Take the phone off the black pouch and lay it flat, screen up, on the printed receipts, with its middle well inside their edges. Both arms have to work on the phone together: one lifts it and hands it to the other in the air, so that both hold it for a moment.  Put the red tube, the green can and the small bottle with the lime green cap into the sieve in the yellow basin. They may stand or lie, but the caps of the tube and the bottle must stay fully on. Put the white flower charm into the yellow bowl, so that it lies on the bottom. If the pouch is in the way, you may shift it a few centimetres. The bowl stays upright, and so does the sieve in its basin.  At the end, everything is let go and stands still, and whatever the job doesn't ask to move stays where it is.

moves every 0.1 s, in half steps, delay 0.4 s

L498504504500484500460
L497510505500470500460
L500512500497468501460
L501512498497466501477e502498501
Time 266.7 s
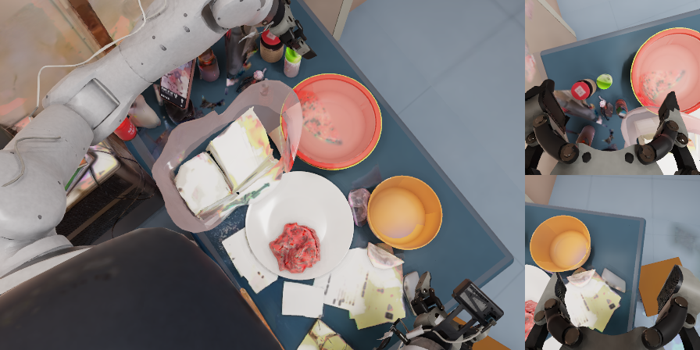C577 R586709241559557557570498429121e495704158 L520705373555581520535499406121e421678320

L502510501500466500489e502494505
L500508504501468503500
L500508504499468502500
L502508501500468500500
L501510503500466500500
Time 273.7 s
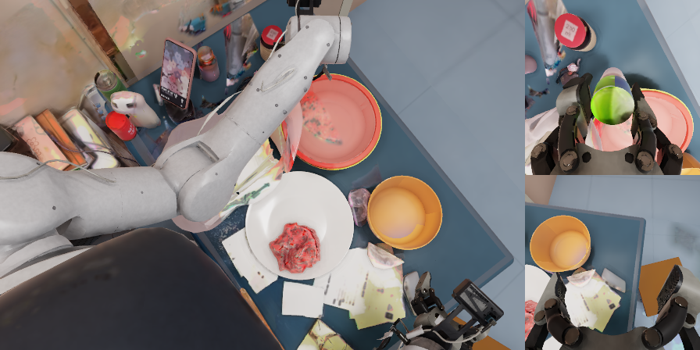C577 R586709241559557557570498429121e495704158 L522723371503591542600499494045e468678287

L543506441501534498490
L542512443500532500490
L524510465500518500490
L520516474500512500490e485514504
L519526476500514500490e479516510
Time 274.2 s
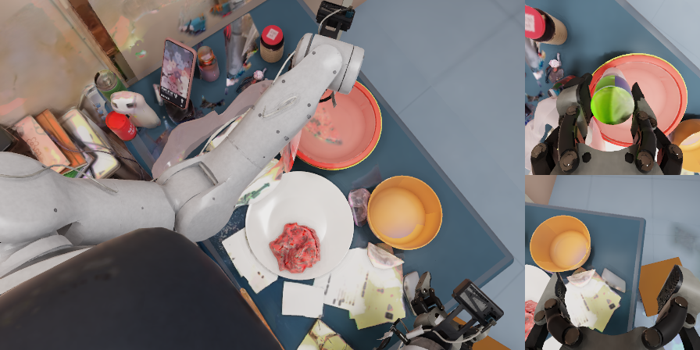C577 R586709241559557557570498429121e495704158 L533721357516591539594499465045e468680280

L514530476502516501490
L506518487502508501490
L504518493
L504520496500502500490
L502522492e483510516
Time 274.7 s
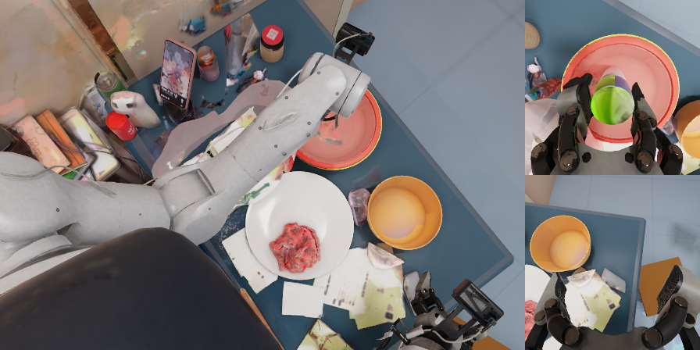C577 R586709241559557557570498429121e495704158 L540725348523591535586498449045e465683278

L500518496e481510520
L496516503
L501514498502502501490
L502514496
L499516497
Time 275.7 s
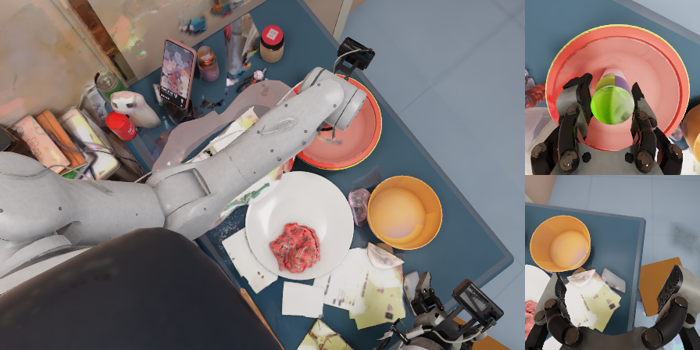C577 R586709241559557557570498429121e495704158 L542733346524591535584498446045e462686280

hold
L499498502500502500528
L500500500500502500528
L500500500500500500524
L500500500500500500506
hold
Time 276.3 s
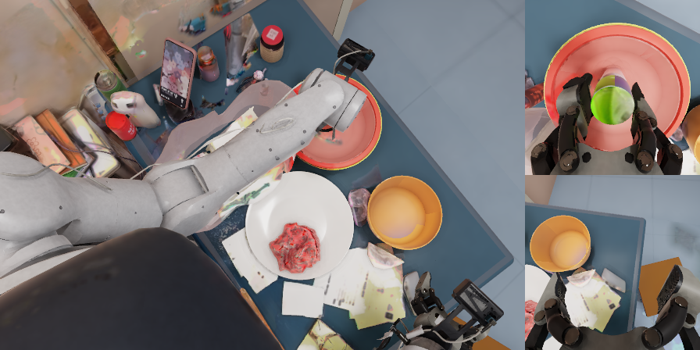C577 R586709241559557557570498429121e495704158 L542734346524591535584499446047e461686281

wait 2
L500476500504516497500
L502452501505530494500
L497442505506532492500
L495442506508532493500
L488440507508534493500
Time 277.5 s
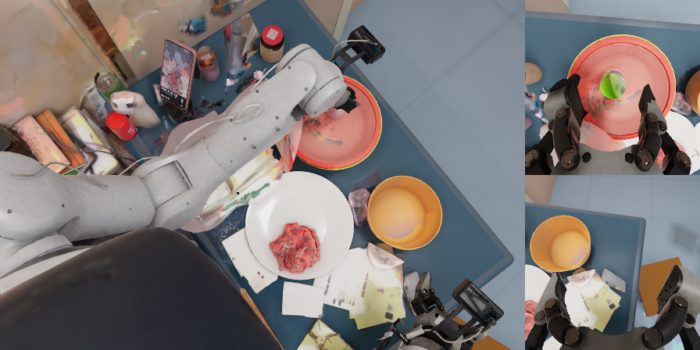C577 R586709241559557557570498429121e495704158 L541718346541586529560498420072e453689287

L423494520503494508500
L429496516500490504500
L428498514498488504500
L428498514497488505500e428466538
L430498515499488506500e431466531
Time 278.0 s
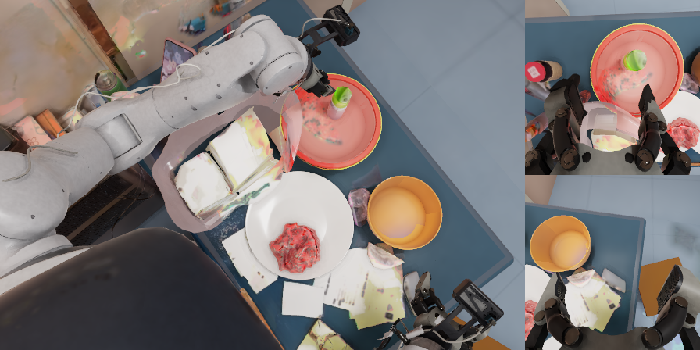C577 R586709241559557557570498429121e495704158 L527708349545585526554497416072e430685311

L431498517500488504500
L430500515498490504500
L428498515498488504500e430464515
L429498516499486502500e428456515
L429498516501488503500
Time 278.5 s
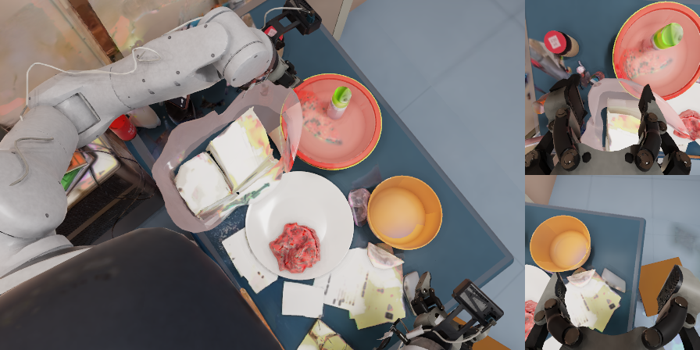C577 R586709241559557557570498429121e495704158 L509707353539587529563498422072e412678320

L428498514498488504500
L430496515498488504500e436452504
L429498516499486502500e433442505
L427498517500488504500
L428500514498488504500
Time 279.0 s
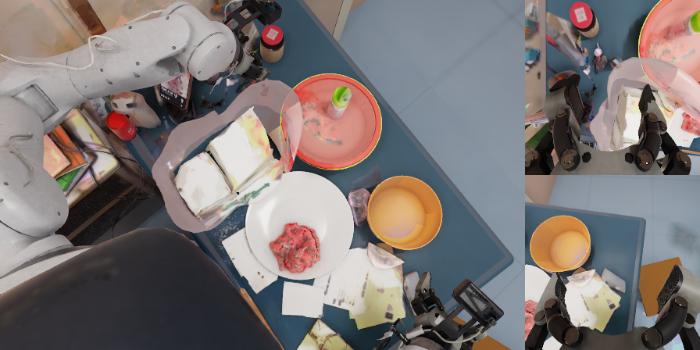C577 R586709241559557557570498429121e495704158 L492706356534589531571498429072e396670321

L430498515499486502500
L430498515499486502500e444456481
L430498515499488502500e447458481
L432498515500490504500
L444500510498490504500
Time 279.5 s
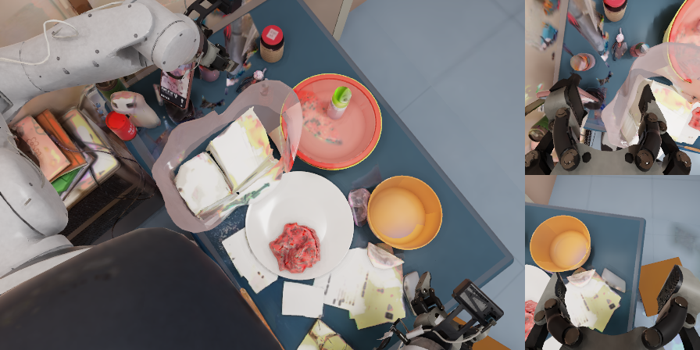C577 R586709241559557557570498429121e495704158 L475705360529590533578498438072e381661319

L456500507499490502500
L476500504e482482491
L479500501e483476494
L476500504501496503500
L478500505
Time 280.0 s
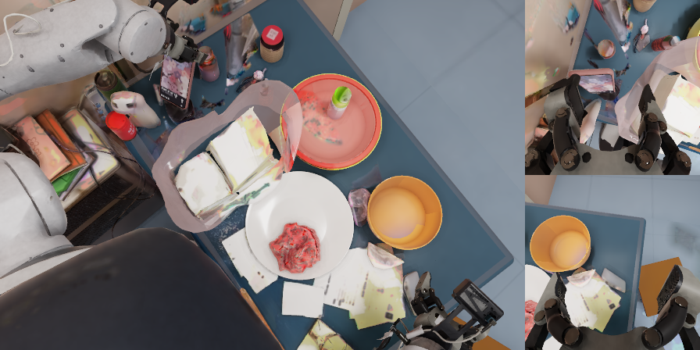C577 R586709241559557557570498429121e495704158 L459705364524590536584499446072e371656314

L483500503
L484500501498496499500
L484500501e488480496
L486500502e487476498
L483500503501498503500
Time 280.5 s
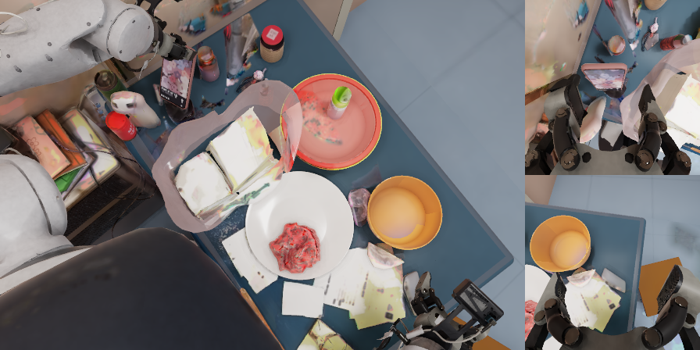C577 R586709241559557557570498429121e495704158 L454704365523590536586499449072e367654311

L490500502
hold
hold
hold
L499516502497500501538
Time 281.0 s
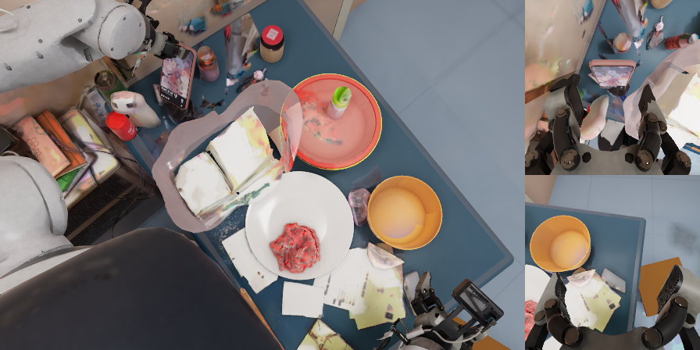C577 R586709241559557557570498429121e495704158 L450704365522591536587499451072e365652309

L502530505497500501538
L504540506496500503526
L504542506496500503507
L504542506495500502500
L504540506494500504500
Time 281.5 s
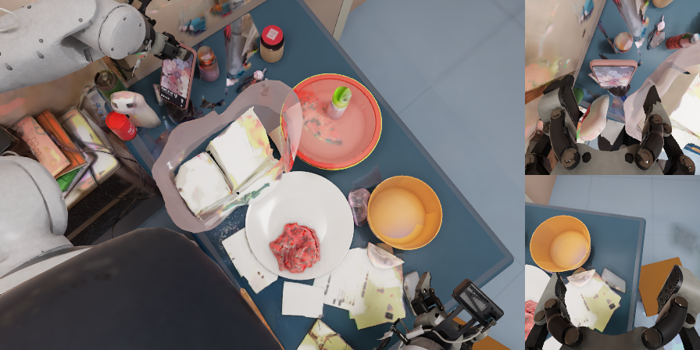C577 R586709241559557557570498429121e495704158 L450706365522591536587499451093e365652310

L504534506496500504500
L504524506496500503500
L502520505491500505500
L500516504488502507500
L500512504487500509500
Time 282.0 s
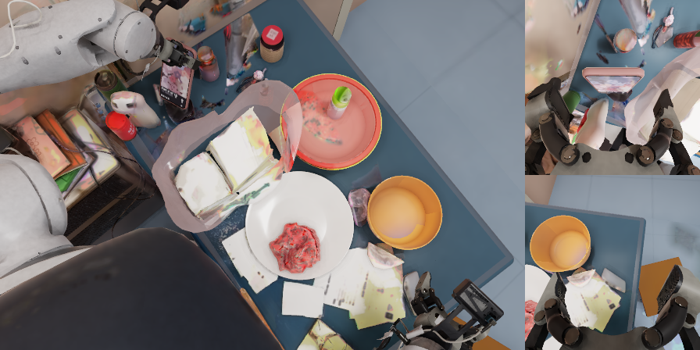C577 R586709241559557557570498429121e495704158 L451717367520593532587499451109e368651313

L500512504488500507500
L502508505493500505500
L499508502486500511500
L498506499475500514500
L498502508474500516500
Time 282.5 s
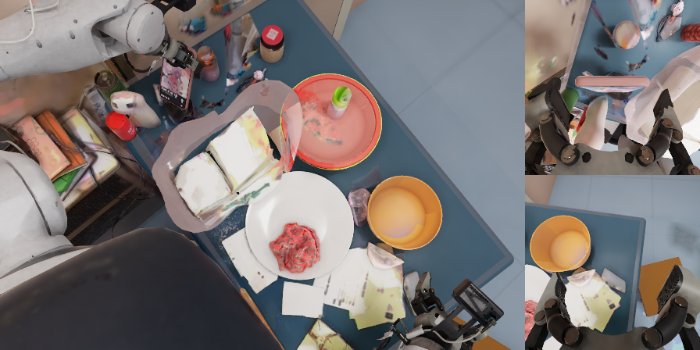C577 R586709241559557557570498429121e495704158 L451722367515596522587498451109e372648319

L502502510474500516500
L508500506485498508500e536514518
L511498505e512494508
L500498504
hold
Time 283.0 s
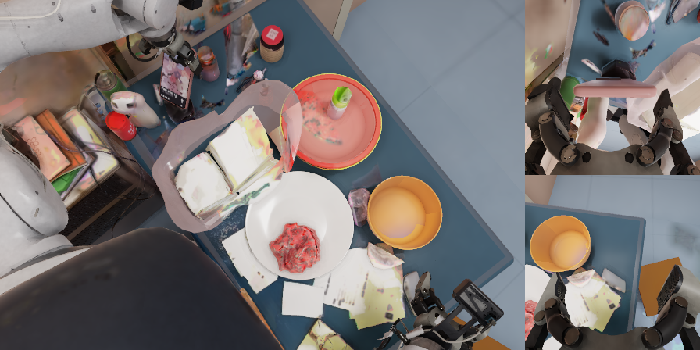C577 R586709241559557557570498429121e495704158 L450724366503600503587499450109e380646326

hold
hold
hold
hold
R500500500500500500489 L499498502500500500460
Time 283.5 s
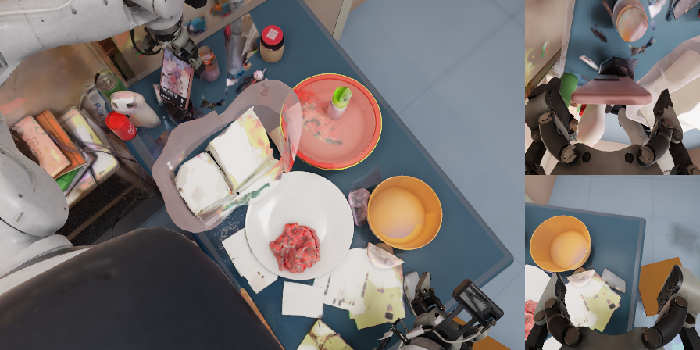C577 R586709241559557557570498429121e495704158 L451724366501600499587499451109e384647328

R500500500500500500489 L499498502500500500460
R500500500500500500492 L500500500500500500460
L500500500500500500460
L500500500500502500460
L500500500500502500460
hold
L504480506
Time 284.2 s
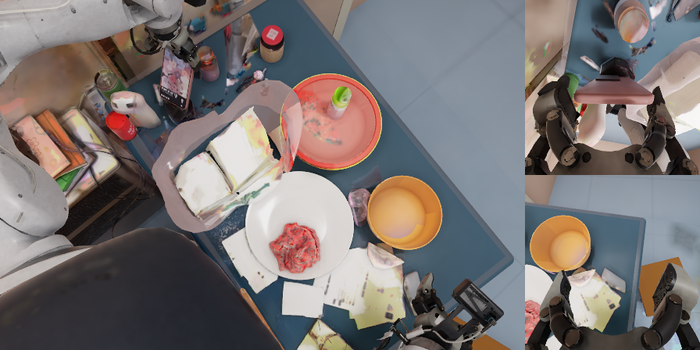C577 R586709241559557557570498429110e495704158 L451724367501600499587499451093e384647328

L509460513
L517440520
L522432520501498498490e514464516
L517450515e509462513
R492496507500496500500 L519450512501498498490
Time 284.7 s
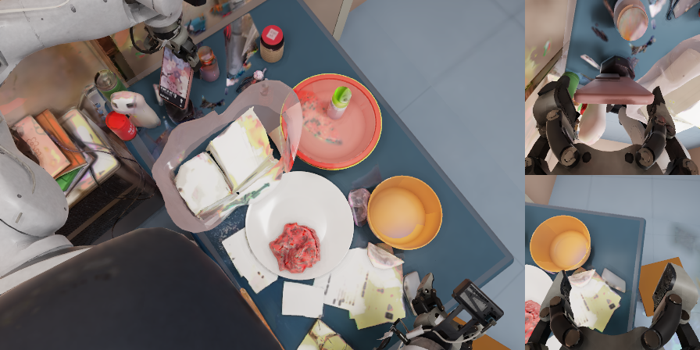C577 R586709241559557557570498429110e495704158 L451722367500600498587499451093e385646328

R483492512498494499500 L529442501496498498490
R479490516499492497500 L536430504498496499490
R486492511499494497500 L522452509
R480494513499492497500 L530454497499496497490
R473490518497488496500 L542452483495496497490
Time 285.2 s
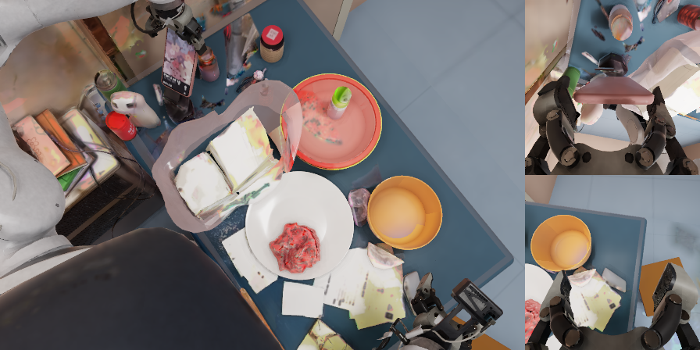C577 R585709241558558557571498430110e495704158 L456709369501600497588497452093e388639331

R479492514498492499500 L535464488
R479490516498492499500 L537470485498498499490
R471486522497488496500 L544472470494494499490
R467482526497486496500 L555470460492494498490
R468484524497488496500 L554476460492494498490
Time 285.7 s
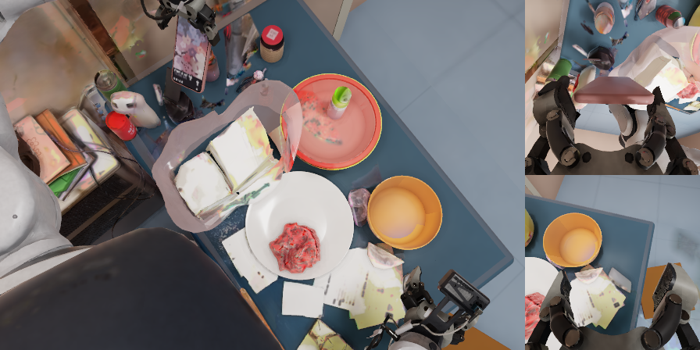C577 R580707245555557561576496435110e495704158 L464698367502600493589495455093e394629335

R468482524498488495500 L553486457492496498490
R466484523497486496500 L553490455492494498490
R468484524497486496500 L553494452492494498490
R468482524499486497500 L553496451493496496490e531482504
R468484524499486497500 L552496450491496496490e532480503
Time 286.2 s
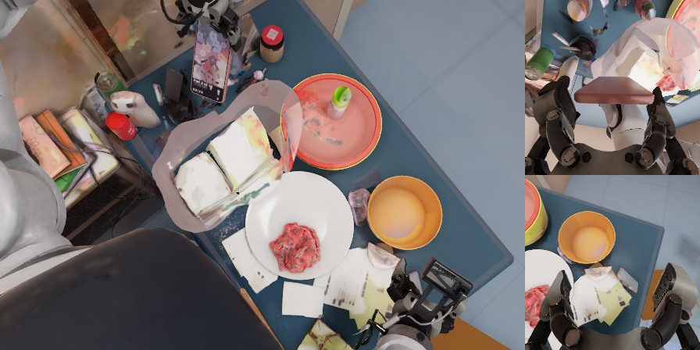C577 R573704250550558564582493443110e496704158 L475692358503599487592492461093e401624337

R468484524498486495500 L549494451492494498490
R467484526497486496500 L551496452492494498490
R468482524497488496500e523498498 L549496451494496499490
R468480524500488496500e526496497 L547496454494494499490
R466484523498486495500 L546496456493494501490
